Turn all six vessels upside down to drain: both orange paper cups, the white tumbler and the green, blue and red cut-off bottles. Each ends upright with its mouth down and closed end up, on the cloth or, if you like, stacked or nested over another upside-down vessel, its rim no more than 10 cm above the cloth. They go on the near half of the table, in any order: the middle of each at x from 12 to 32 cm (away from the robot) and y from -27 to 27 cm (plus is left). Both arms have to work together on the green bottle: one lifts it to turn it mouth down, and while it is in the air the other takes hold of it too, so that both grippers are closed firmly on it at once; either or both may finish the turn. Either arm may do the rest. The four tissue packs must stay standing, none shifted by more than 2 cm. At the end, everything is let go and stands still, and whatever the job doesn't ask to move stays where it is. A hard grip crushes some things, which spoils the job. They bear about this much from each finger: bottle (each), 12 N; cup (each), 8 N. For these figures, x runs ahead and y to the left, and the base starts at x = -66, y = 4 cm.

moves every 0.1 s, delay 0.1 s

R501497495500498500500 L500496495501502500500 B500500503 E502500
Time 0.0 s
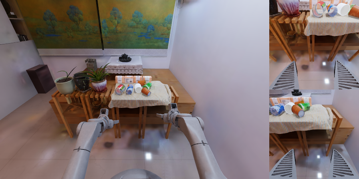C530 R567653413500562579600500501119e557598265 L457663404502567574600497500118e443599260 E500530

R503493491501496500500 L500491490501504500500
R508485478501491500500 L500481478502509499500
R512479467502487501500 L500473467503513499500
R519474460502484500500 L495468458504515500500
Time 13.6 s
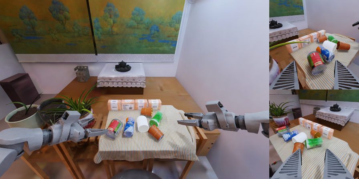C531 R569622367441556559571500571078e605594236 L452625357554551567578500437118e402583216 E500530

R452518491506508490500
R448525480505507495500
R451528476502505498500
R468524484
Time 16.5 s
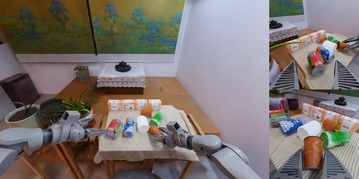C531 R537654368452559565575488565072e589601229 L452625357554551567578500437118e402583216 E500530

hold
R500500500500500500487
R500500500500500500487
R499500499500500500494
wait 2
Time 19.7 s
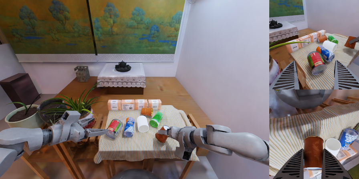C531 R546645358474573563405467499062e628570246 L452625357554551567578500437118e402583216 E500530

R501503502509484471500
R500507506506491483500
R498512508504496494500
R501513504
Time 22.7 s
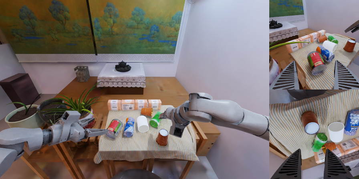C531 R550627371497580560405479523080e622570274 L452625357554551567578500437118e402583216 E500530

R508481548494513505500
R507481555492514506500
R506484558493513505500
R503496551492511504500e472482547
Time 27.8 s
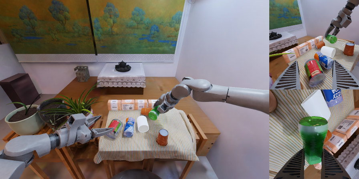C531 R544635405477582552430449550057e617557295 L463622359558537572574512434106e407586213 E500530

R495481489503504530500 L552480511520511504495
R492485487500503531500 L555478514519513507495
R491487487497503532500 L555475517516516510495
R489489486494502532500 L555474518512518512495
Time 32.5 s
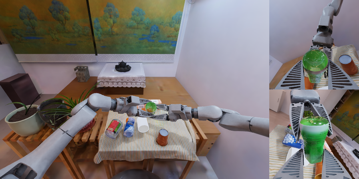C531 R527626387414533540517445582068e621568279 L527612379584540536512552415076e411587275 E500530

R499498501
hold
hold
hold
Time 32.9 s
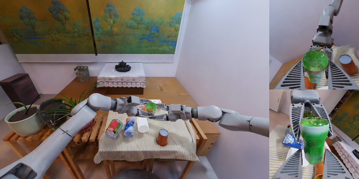C531 R527626387414533540516444581073e622567279 L527612379584540536512552415076e411587275 E500530

R506498499
R511496497
R527493498501502502500
R540492500502503504500
R552495505505508508500 L502500504500499500500
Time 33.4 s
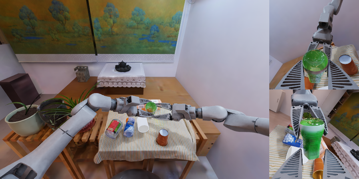C531 R534623386414530541519443580073e623567277 L527612379584540536512552415076e411587275 E500530

R558494510508514512500 L504500508499498499500
R560497509507515511500 L508505518493491497500
R560499508505514509500 L513510526487485495500
R560499509502511504500 L519516524482483495500
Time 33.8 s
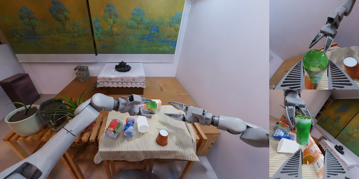C531 R558621391420514558541441569073e622571273 L530613384582539541521546413076e415589277 E500530

R558501508499509500500e496510494 L521521522479482496500
R549500506497505497500e501502495 L520527517477484499500
R540509500493503495500 L520531511476486500500
R526504501496502496500 L517535506479488502500
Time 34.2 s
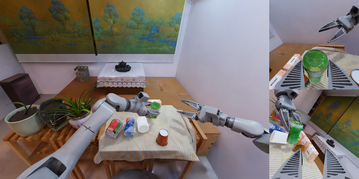C531 R579620394426515566547441566073e621574271 L537624391574550546543517411076e428592283 E500530

R517498503 L515540501481491503500
R507501501 L508534500490495502500
L503526501497499501500
R499498501 L500517500
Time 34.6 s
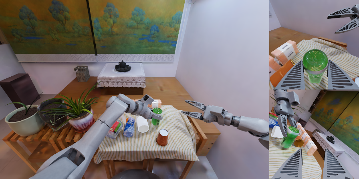C531 R586621395428518567547442567073e621573272 L542638392568560542552500415076e439592289 E500530

L500509499
Re497505499 L501504499
Re497505499 L501502499
R499510496
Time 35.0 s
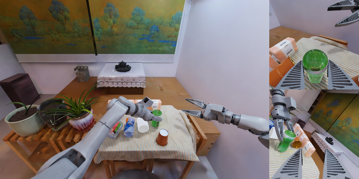C531 R586618396428517567547441565073e621574272 L542642392568561541552500415076e439592288 E500530

R499504498
R501498501
R501498501
R502499501
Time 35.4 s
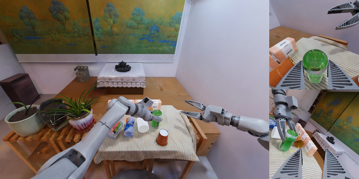C531 R585620395428518567547442566073e621574271 L542642392568561541552500415076e439592288 E500530

hold
hold
hold
hold
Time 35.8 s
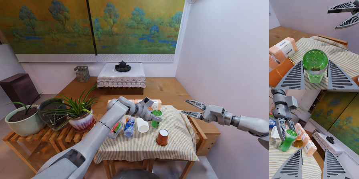C531 R585620395428518567547442566073e621574271 L542642392568561541552500415076e439592288 E500530

L500500500500500500514
L500500500500500500514
L500500500500500500509
hold
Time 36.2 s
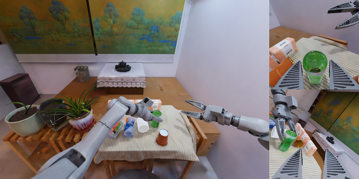C531 R585620395428518567547442566073e621574271 L542642392568561541552500415087e439592288 E500530

hold
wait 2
L497495499
L494489497
L487477496500501502500
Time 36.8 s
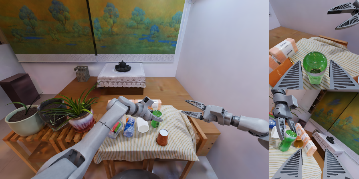C531 R585620395428518567547442566073e621574271 L542640392568561542552500415088e438592289 E500530

L481468497501502504500
L477466507504507512500
L476469513506511520500
L472474526508513523500
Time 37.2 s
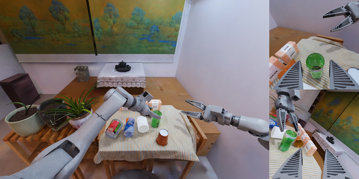C531 R585620395428518567547442566073e621574271 L536631390564568537544508410088e434584296 E500530

L472481533509515523500
L474491537511517524500
L477498537512518524500
L481507534512517522500
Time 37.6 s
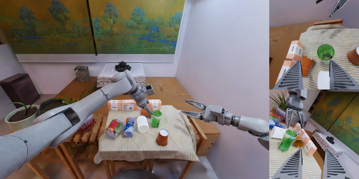C531 R585620395428518567547442566073e621574271 L527629399545583532514529405088e432562313 E500530

L485514531512516521500
L492516521509513516500e518473513
L497513515507509512500e516479510
L498504514505504506500
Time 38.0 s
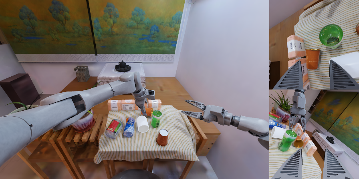C531 R585620395428518567547442566073e621574271 L522638408529589536485541410088e439551319 E500530

L501501508502502502500
L500500504
L500499502
L500498502
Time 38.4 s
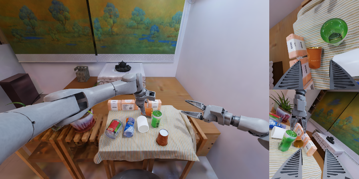C531 R585620395428518567547442566073e621574271 L522639411526589537481542412088e441549320 E500530

L499498502
hold
hold
hold
L502506503500500500484
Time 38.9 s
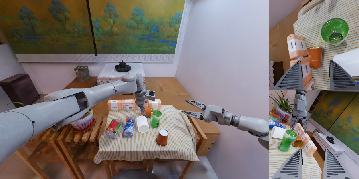C531 R585620395428518567547442566073e621574271 L522638411526589537480543412088e442549321 E500530

L504513506500499500484
L507524510499499500492
L510534512
L511532509
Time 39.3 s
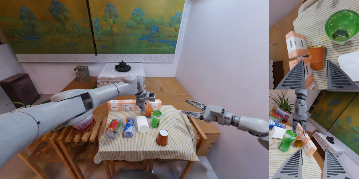C531 R585620395428518567547442566073e621574271 L522645416525589538481543412071e448549321 E500530

L511526505
L509516502
L507509500
L504504500
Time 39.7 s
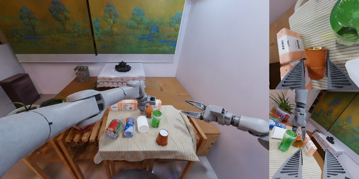C531 R585620395428518567547442566074e621574271 L525654419525589538481543412071e458549320 E500530

L502501499
L502500499
L502500499
L502500499
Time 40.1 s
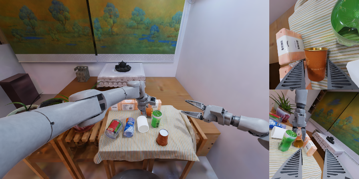C531 R585620395428518567547442566074e621574271 L525655419525589537481543412071e460549320 E500530

L501500498
hold
hold
hold
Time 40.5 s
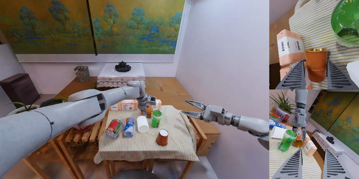C531 R585620395428518567547442566074e621574271 L526654419526589537481543412071e460549320 E500530

hold
L499501498
L499500497
L499501498
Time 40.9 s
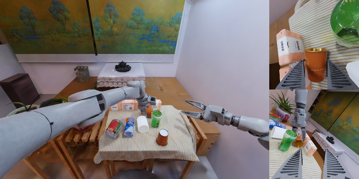C531 R585620395428518567547442566074e621574271 L526654418526589537481543412071e459549320 E500530

hold
hold
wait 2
L500500500500500500487
L500500500500500500487
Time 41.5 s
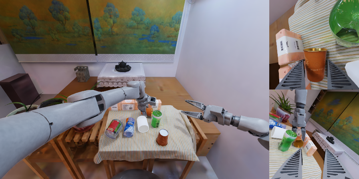C531 R585620395428518567547442566074e621574271 L526655418526589537481543411068e458549320 E500530

L500500500500500500495
hold
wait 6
L499494499
L499489498
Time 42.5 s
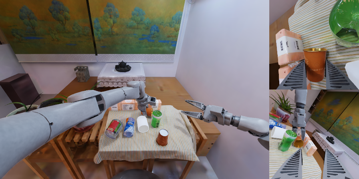C531 R585620395428518567547442566074e621574271 L526654418526589537481542411061e458549320 E500530

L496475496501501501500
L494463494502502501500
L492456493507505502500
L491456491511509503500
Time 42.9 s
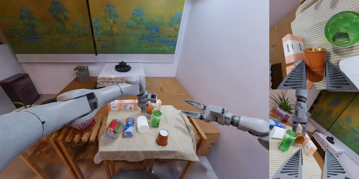C531 R585620395428518567547442566074e621574271 L525644415526589538478544413061e448549321 E500530

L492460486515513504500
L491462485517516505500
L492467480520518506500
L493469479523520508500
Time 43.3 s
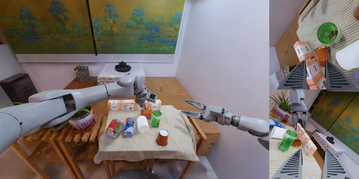C531 R585620395428518567547442566074e621574271 L523628408529581551458559431059e430548318 E500530

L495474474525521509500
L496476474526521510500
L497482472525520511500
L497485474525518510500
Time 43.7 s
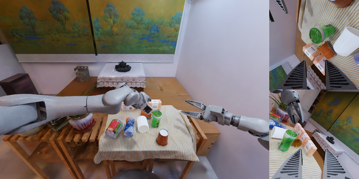C531 R585620395428518567547442566074e621574271 L522619398536564568433568471059e415548312 E500530

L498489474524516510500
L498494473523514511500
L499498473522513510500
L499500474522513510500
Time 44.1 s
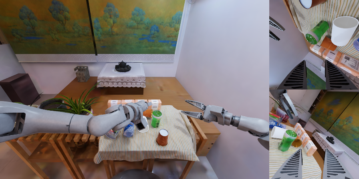C531 R585620395428518567547442566074e621574271 L521615388543544579419558512059e407550306 E500530

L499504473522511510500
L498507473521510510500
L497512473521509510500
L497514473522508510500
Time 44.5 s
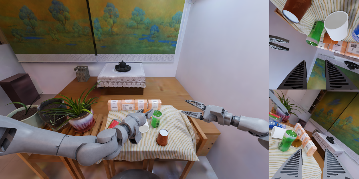C531 R585620395428518567547442566074e621574271 L521615377551524582416535542059e405557300 E500530

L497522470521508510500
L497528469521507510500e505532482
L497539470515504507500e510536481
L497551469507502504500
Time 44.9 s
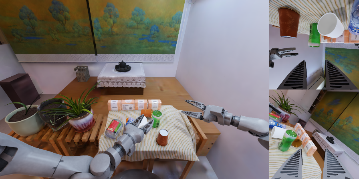C531 R585620395428518567547442566074e621574271 L521623365558506581419505558059e407568295 E500530

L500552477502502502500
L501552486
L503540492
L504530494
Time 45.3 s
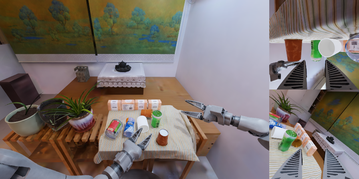C531 R585620395428518567547442566074e621574271 L519644359559505581419500559059e415581290 E500530

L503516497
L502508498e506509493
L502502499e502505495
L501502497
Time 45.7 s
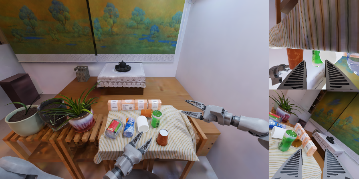C531 R585620395428518567547442566074e621574271 L520650358559504580420500559059e419586287 E500530

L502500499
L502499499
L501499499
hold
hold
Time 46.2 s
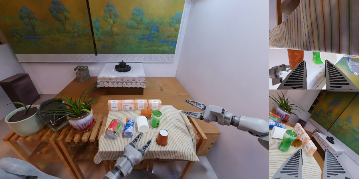C531 R585620395428518567547442566074e621574271 L520651357560504580420500560059e419586287 E500530

hold
hold
L498495497500500499536
L495491494500500499536
L492485497501500500520
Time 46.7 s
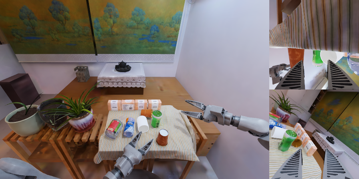C531 R585620395428518567547442566074e621574271 L520649357560504580420501560083e418585287 E500530

L489481503
L490481514491499500500
L492481523482499499500
L495480525479499500500
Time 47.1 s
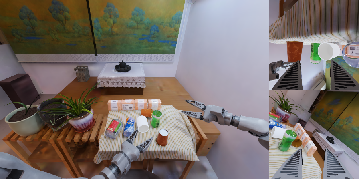C531 R585620395428518567547442566074e621574271 L517644359559511580419509558094e410577289 E500530

L496483523477498501500
L498485519477498502500
L499486516478497503500
L500486515479496504500
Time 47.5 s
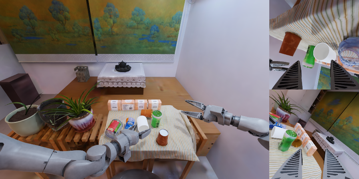C531 R585620395428518567547442566074e621574271 L515640366556540573417529547094e400558295 E500530

L501488514480496505500
L501489514481496507500e504468516
L501490513482496507500e509471518
L501495507481496508500
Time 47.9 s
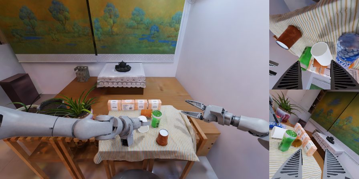C531 R585620395428518567547442566074e621574271 L514637372547565560412537529094e401543302 E500530

L499493512481495509500
L501491515481495510500
L500492515480495511500
L501492515481495512500
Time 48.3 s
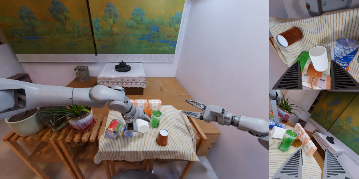C531 R585620395428518567547442566074e621574271 L513637374534586539406533509094e411532312 E500530

L501493516482494512500
L502493514484495511500
L502494513486497510500
L503497513490499507500
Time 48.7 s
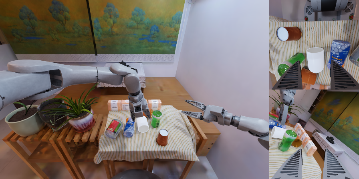C531 R585620395428518567547442566074e621574271 L513635379518597515402519492094e431525322 E500530

L503499514493499505500e553488505
L502504510496500503500e539490502
L505502513
L503507505
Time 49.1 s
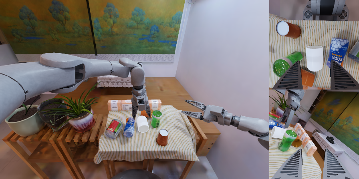C531 R585620395428518567547442566074e621574271 L513636384512599507401513489094e449522324 E500530

L500509501
L499506500
L499503500e504496500
L498501500e503495500
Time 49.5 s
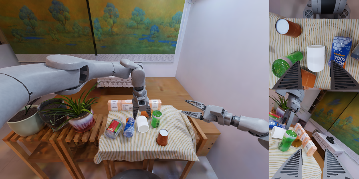C531 R585620395428518567547442566074e621574271 L514639385512599506401513489094e451523324 E500530

L500497501
L500498501
hold
hold
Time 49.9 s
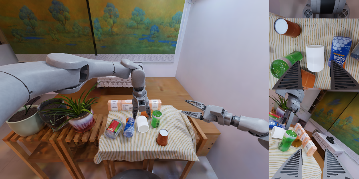C531 R585620395428518567547442566074e621574271 L514639385512599507401513490094e452522324 E500530

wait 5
L500506500500500500494
L501511500500500500494
L502522500
L503531500
